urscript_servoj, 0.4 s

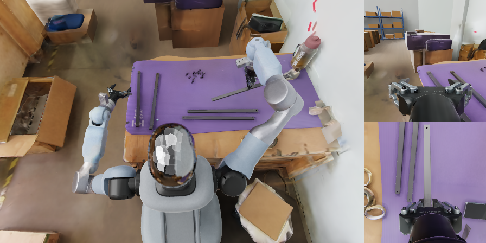R joints -108 -56 53 60 40 3 -77, 571 -447 158, -1 -16 -99, 100 9 -2, 21. L joints 47 -44 -29 -101 -46 35 7, 656 331 119, 92 -26 -30, -27 -96 0, 103. Camera -147 -27 1111, 46 -1 -89, -4 -100 -1
servoj([-1.8874, -0.9778, 0.9308, 1.0498, 0.6937, 0.0495, -1.3444]) # right
rq_move(204) # right
servoj([0.8198, -0.7754, -0.5002, -1.7568, -0.7978, 0.6087, 0.1297]) # left
rq_move(0) # left

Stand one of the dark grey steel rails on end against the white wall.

servoj([-1.8490, -0.9956, 0.8357, 1.0015, 0.6328, 0.0992, -1.3428]) # right
rq_move(255) # right
